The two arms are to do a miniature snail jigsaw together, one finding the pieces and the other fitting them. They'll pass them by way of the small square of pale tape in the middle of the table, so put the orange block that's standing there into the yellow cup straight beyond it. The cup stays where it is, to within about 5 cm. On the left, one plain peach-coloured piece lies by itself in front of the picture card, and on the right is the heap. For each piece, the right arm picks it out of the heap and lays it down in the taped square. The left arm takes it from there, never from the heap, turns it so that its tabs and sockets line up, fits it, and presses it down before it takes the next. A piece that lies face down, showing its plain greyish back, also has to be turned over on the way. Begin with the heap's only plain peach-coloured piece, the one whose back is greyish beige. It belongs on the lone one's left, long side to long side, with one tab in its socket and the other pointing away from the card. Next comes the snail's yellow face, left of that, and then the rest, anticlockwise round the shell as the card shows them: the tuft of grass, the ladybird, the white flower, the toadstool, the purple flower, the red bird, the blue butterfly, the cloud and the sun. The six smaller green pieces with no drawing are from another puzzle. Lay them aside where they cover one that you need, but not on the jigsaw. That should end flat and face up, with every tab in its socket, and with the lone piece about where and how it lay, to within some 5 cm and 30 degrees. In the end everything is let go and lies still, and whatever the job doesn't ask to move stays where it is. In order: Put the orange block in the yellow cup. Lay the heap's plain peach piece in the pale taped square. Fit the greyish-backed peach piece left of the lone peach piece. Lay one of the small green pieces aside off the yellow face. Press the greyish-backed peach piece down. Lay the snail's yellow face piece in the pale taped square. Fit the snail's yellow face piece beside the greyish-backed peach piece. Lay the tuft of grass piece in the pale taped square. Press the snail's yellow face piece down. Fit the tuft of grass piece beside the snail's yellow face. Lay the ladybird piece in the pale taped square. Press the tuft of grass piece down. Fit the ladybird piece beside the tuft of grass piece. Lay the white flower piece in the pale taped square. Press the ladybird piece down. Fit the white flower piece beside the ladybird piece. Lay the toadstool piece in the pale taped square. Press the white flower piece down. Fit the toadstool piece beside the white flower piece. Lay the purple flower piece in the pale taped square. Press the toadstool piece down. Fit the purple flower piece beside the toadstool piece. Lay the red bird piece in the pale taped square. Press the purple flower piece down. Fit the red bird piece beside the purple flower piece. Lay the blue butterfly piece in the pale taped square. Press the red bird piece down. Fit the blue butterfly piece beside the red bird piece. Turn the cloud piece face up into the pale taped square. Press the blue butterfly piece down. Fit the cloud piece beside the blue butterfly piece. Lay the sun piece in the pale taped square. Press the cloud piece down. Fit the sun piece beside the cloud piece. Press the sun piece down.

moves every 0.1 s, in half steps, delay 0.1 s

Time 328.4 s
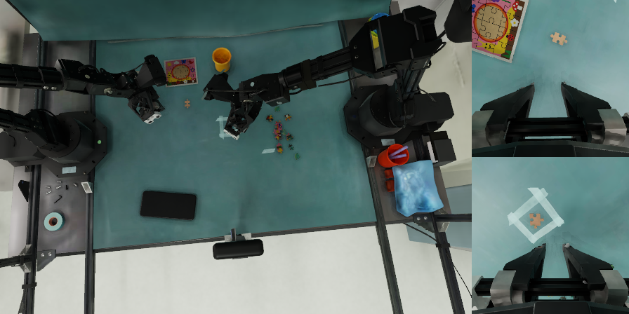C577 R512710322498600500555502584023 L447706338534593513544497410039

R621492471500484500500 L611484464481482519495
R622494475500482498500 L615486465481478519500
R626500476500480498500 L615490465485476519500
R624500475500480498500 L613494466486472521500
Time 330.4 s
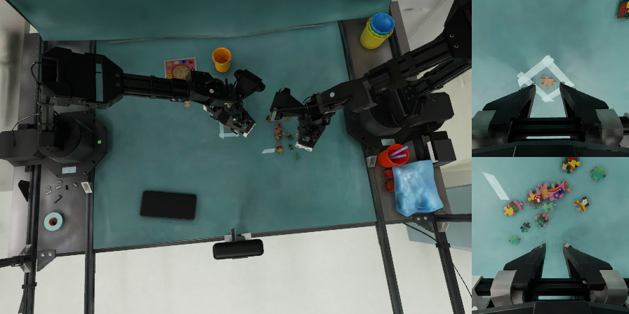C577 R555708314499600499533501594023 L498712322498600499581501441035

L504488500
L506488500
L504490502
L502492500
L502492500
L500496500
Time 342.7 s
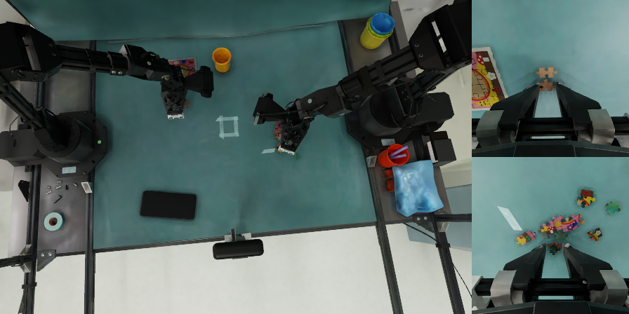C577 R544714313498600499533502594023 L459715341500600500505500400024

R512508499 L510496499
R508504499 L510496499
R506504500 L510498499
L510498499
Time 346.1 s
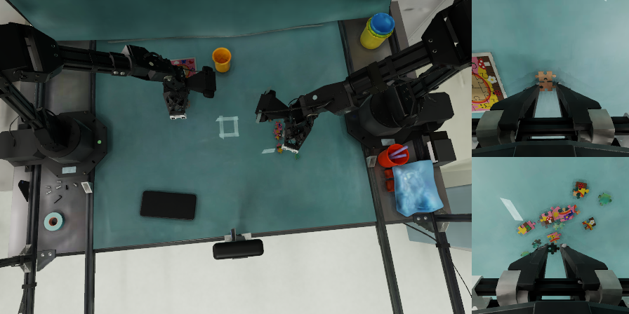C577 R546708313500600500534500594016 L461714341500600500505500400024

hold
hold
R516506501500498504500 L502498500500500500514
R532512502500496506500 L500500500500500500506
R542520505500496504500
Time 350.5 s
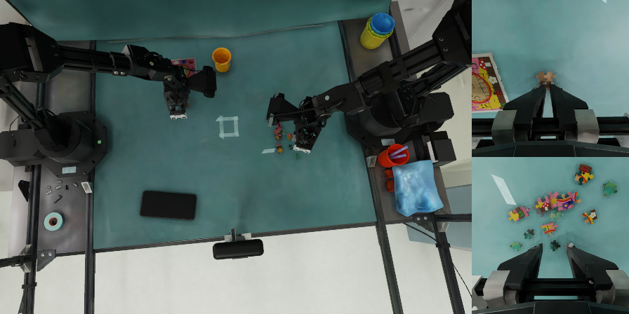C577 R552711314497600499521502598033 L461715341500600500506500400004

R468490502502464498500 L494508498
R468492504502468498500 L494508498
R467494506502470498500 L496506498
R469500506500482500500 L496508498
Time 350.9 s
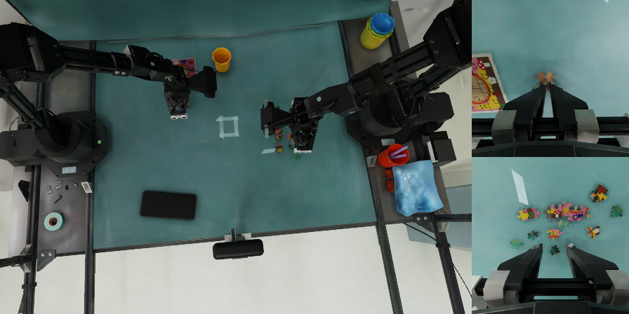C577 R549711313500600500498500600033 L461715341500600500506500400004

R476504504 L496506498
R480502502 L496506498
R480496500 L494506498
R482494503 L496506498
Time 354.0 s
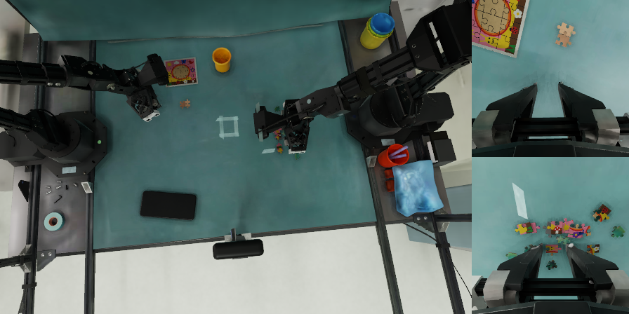C577 R545715314499600499493500600033 L442708340528595513541500409030

R510506501 L490504501
R510506501 L492502501
R510504501 L492502499
R508504501 L494502500
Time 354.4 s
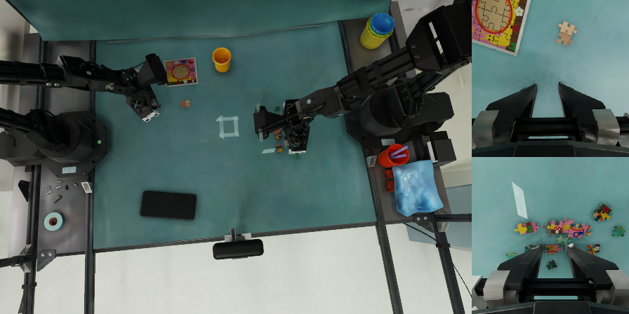C577 R545715314499600500493500600033 L442708340528595513542500409030

R506502500
R506502500
R506502500
R506502500
R506502500
R506504500
R506502500
R506502500
R504502500
R506502500
R506502500
R504502500
R504502500502498498486
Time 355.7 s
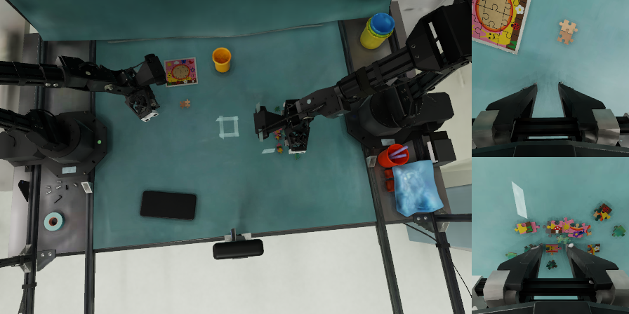C577 R545716314499600500493500600033 L441708340528595513542500409030

R504502500502500498486
R506502500500500498492
R504504500
R504504500
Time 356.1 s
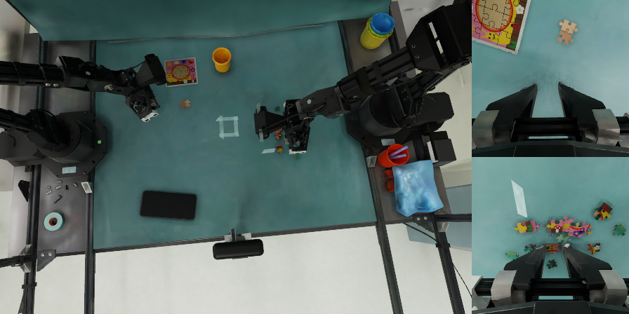C577 R546716314500600500493500600023 L441708340528595513542500409030

hold
R496494500500500504507
R492486497500500506500
R486476497499500510500
R482470497497500512500
R492462497497500512500
R504460500499500508500
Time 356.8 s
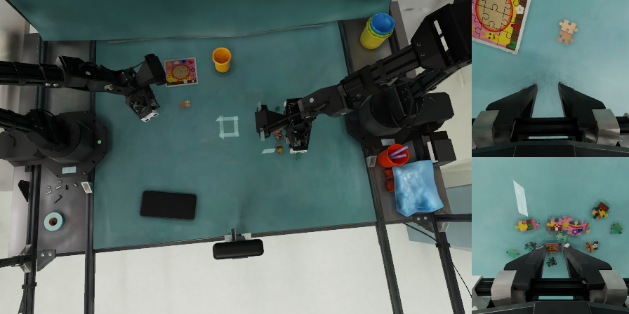C577 R546713314497600499493500600023 L441708340528595513542500409030

R502470500500500506500
R498480498
R492488497
R490488497
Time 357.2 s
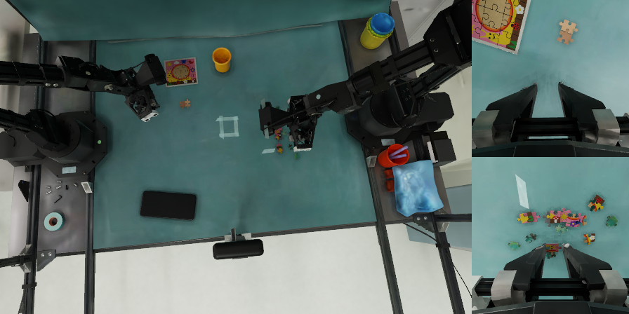C577 R547710314497600499493500600023 L441708340528595513542500409030

R490488497
R488488497
R490492497
R494496498
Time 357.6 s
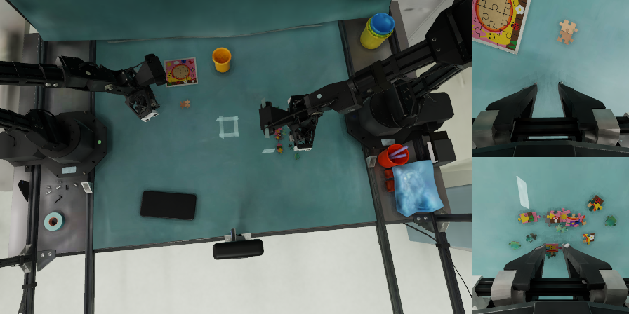C577 R547710314496600499493500600023 L441708340528595513542500409030

R492494497
R492496497
R494496498
R494496498
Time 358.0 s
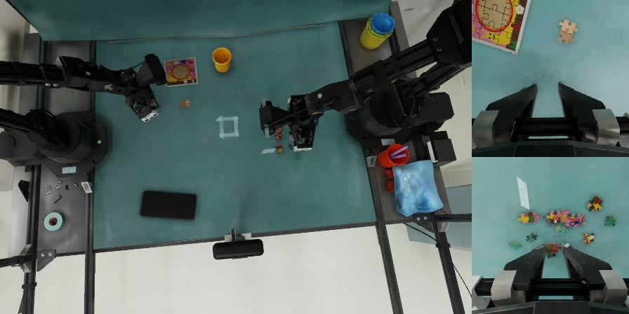C577 R547709314495600499493500600023 L441708340528595513542500409030

R496498498
R496498498
hold
hold
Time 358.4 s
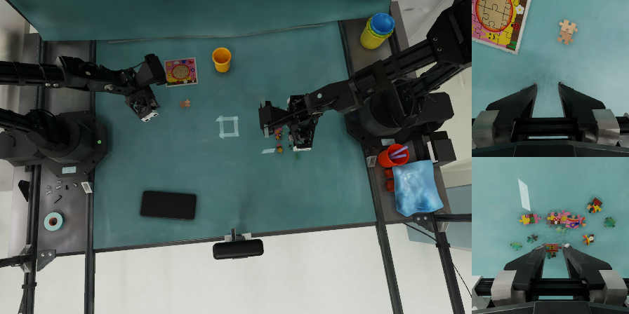C577 R546709314494600499493501600023 L441708340528595513542500409030

hold
R478500504
R457502509500502500500
R427506516
R404508525500504494500
R389508530500502494500
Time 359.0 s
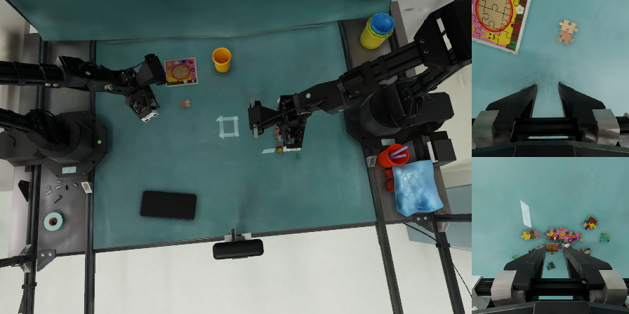C577 R537709314494600499493500600023 L441708340528595513542500409030

R387506530
R386506527
R385506529500500496500
R391506530
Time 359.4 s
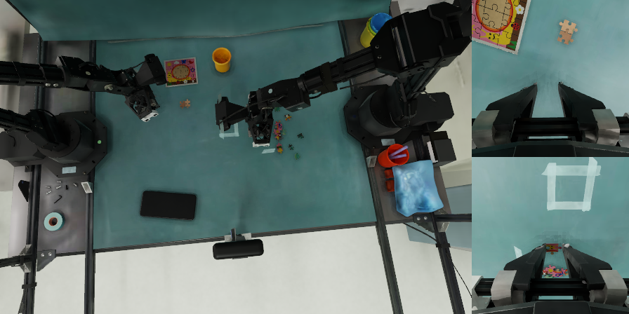C577 R516709318496600500493500600023 L441708340528595513542500409030

R400504528500498496500
R422504524
R442506520
R467510516
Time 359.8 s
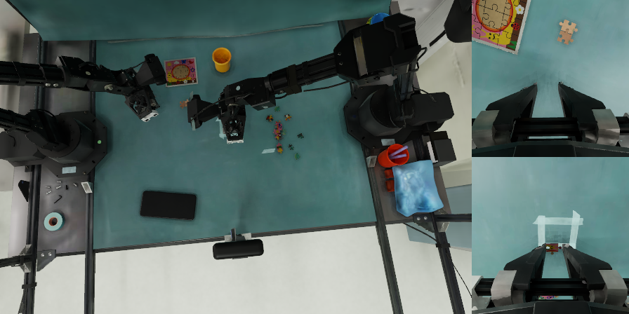C577 R500711321498600500492500600023 L441708340528595513542500409030

R483514511
R493510512
R497506512
R499504510500500500500
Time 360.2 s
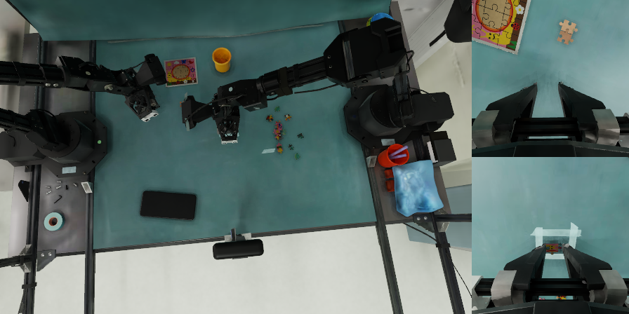C577 R497713321498600500492500600023 L441708340528595513542500409030

R501506510
R501506508498500498500
R501504510
R503506510500500496500
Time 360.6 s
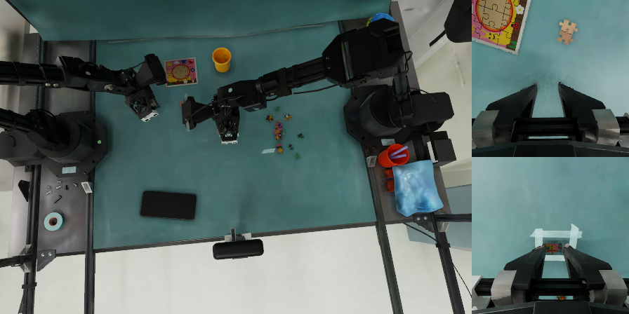C577 R498714321499600500491500600023 L441708340528595513542500409030

R501504510
R501504510
R499500510
R497498510
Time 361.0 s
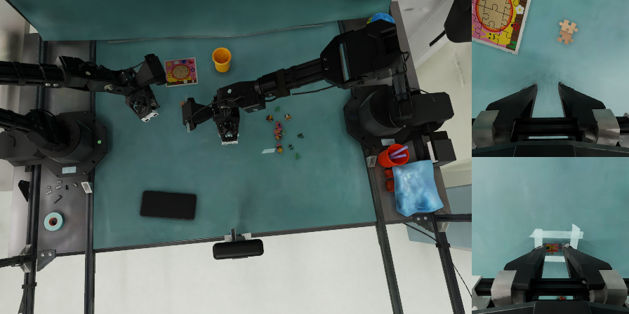C577 R498716321500600500491500600023 L441708340528595513542500409030

R499496510
R499496510
R499496510
R500496506
R498496502
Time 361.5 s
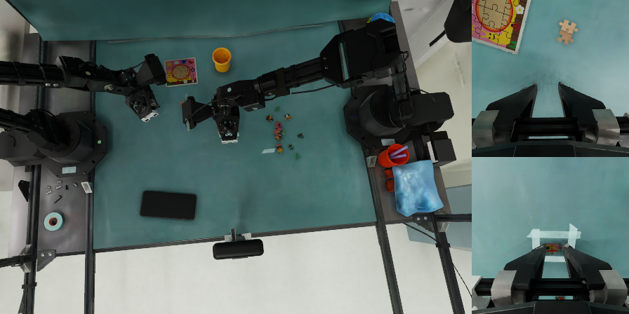C577 R498716322501600500492500600023 L441708340528595513542500409030

hold
hold
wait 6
R500498500500500500514
R500498500500500500511
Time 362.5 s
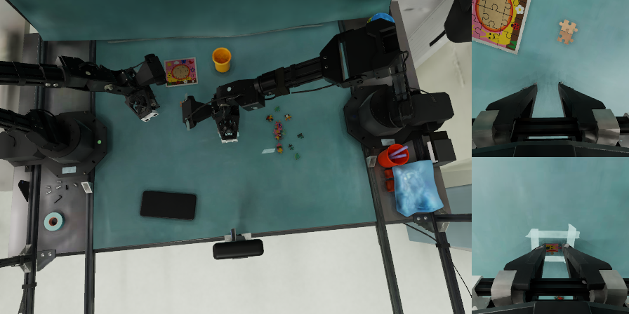C577 R498715323501600500491500600025 L441708340528595513542500409030

R500500500500500502506
hold
hold
hold
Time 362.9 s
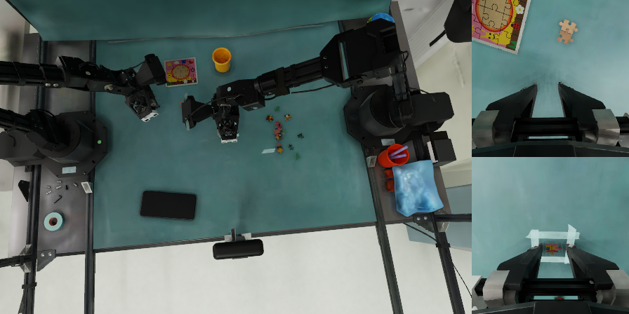C577 R498715323500600500491500600034 L441708340528595513542500409030

R500492500
R496484500500502504500
R496478500
R492472499499500508500
R502478498
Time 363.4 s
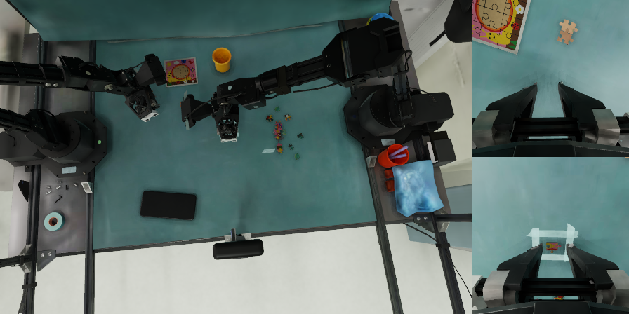C577 R497713323498600500491500600034 L441708340528595513542500409030

R514482497
R547490488
R572498479
R601502470500498496500 L522488496500506504500
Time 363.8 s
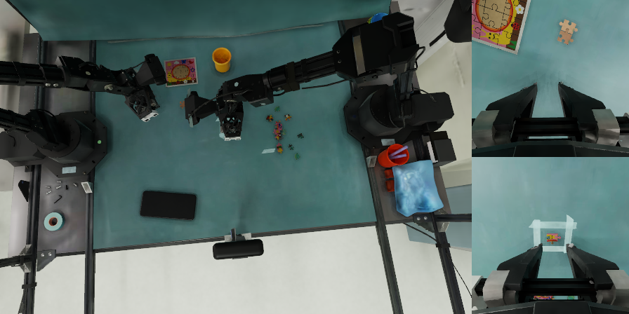C577 R501710322496600500492500600034 L441708340528595513542500409030

R619504461 L541478487498512506500
R630504456500494496500 L578474478495520510500
R636504458500494496500 L601476470495526514500
R635506460500492494500 L613484464495526516500
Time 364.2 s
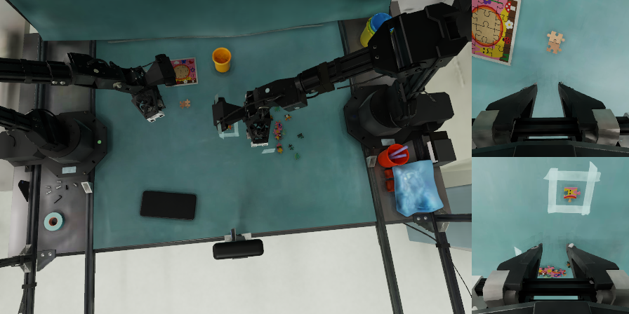C577 R520708317496600500490500600034 L449705338524597509535500406030

R637510462500490494500 L619486465495524516500
R637510462500486494500 L617492465495522518500
R637510462500484494500 L619492465497520518500
R627514466503482492500 L619496465497518518500
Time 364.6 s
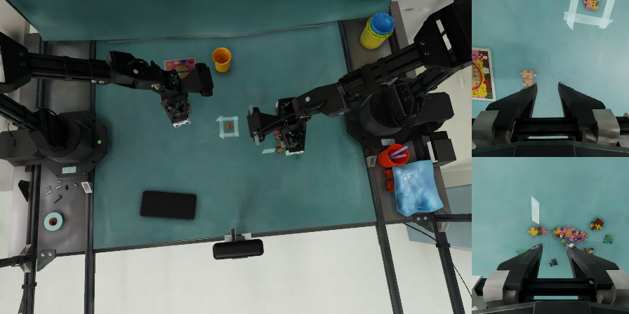C577 R545707310496600499482500598034 L471703331513599503519500402030

R617514471503480492500 L619498463497516516500
R592516479503484492500 L609500466497512514500
R571514487503488492500 L603502470499510514500
R544516495503494492500 L580506476499508508500
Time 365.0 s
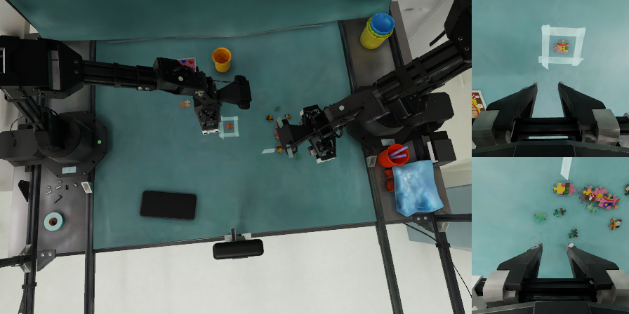C577 R559706305497600499473501596034 L487705326503600500511500401030

R528516500503496492500 L562510481500506504500
R518516501503498492500 L541520489
R516516503503500492500 L527530494
R516518503505500492500 L516518497
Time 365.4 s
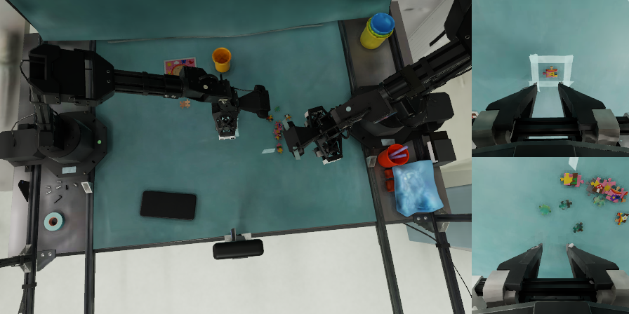C577 R562706304497600498471501596034 L496710323499600500507500400030

R514516503504500494500 L512502497
R514514503502500494500 L512490497
R508510501 L512486497
R504506500 L510488497
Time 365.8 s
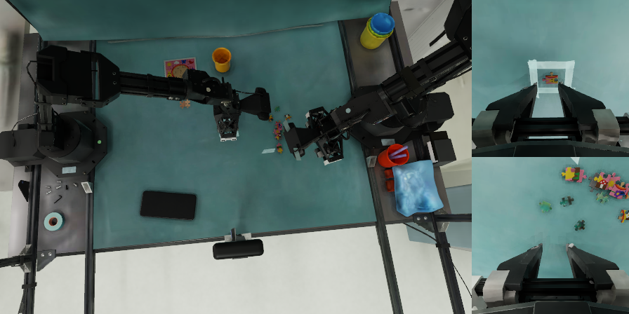C577 R563708305499600499471500596034 L496713323499600500507500400030

L510488497
L510488497
L508490497
L502494498
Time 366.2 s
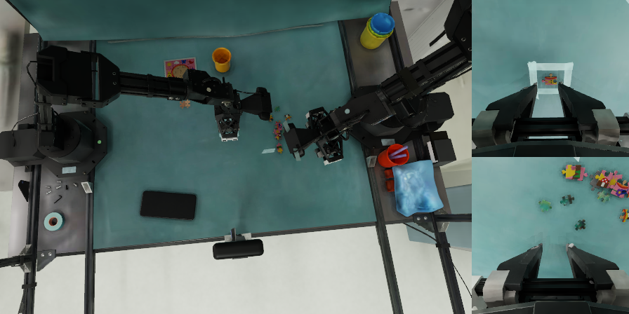C577 R564708305500600500471500596034 L498712323500600500507500400030

L500494502
hold
L500496502
L502496500
L500496502
L500496502
L500496502
L500496502
hold
L502496500
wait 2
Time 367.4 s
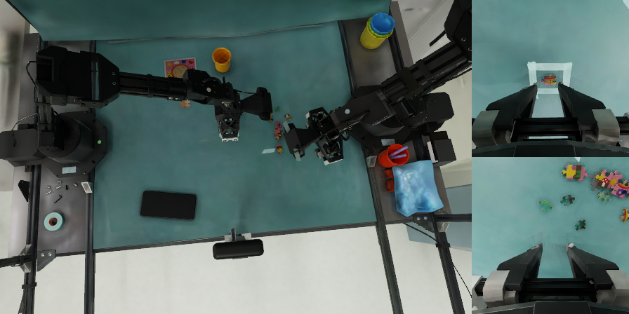C577 R564708305500600500471500596034 L498711323500600500507500400030

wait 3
L504506500
L508514501500500496500
L506516498
L500518498500500502500
L490520497
L490522499500500506500
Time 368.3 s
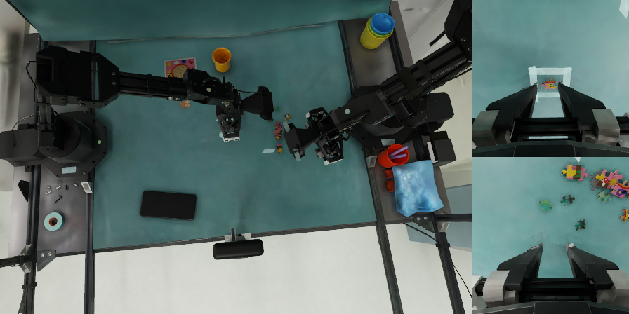C577 R564708305500600500471500596034 L500711323503600500507500400030

L490526499500500506500
L490526499500498506500
L488528499499498508500
L486534495499500510500
L488532497499500508500
L488530497499500508500
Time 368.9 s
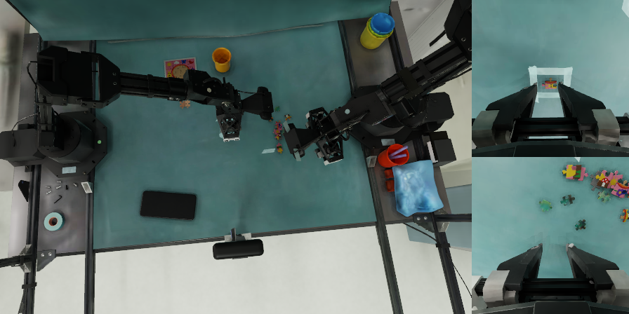C577 R564708305500600500471500596034 L499712323502600500508500400030

L490526497500500506500
L490526497500500506500
L488526497500500506500
L488524497499500508500
L490520497498500506500
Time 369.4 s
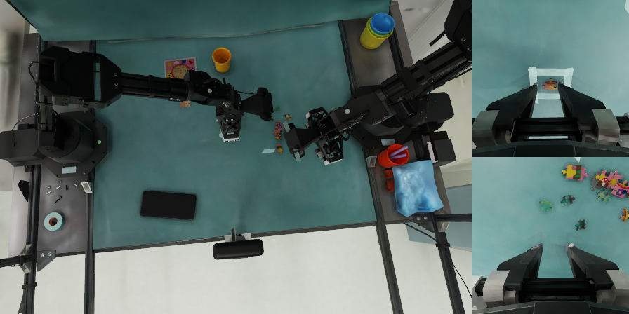C577 R564708305500600500471500596034 L499713323502600500508500400030

L492514497
L498504498
L498506500
hold
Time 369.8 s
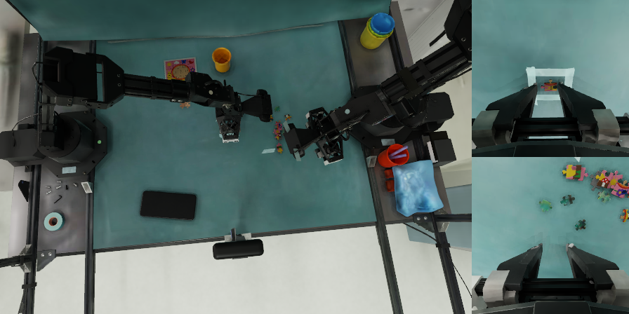C577 R564708305500600500471500596034 L498715323500600500508500400030

hold
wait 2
L500502500500500500488
L500500498500500500488
L500502498500500500493
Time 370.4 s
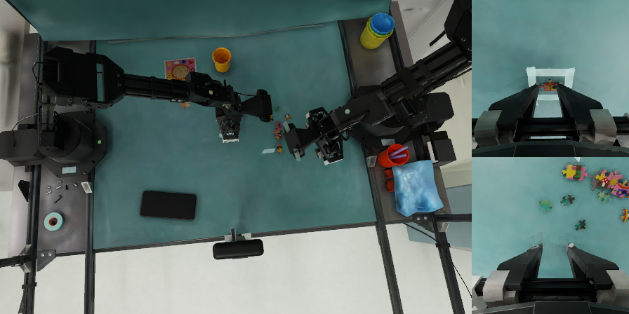C577 R564708305500600500471500596034 L498715323500600500508500400025

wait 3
L502494500500500500506
L504484500500500496500
L508476501
L510468501501500492500
L502464504501500492500
L497458508501500492500
L470462520500502494500
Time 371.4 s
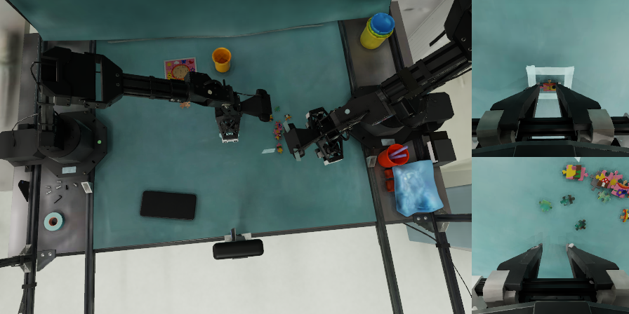C577 R564708305500600500471500596034 L497714323500600500508500400023

L447468532502506496500
L420472550500504496500
L399478565500504498500
L390478570
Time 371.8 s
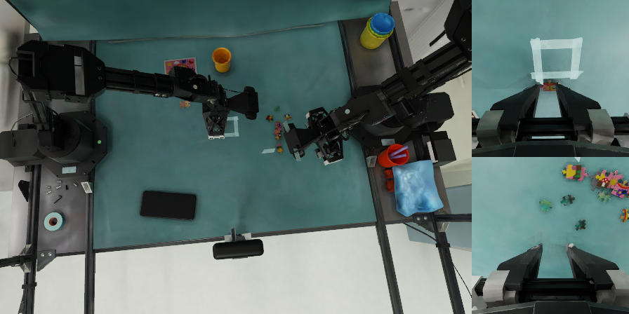C577 R564708305500600500471500596034 L487712326500600500503500400023

L387482568502500498500
L391486560
L395488556
L416498546500494498500
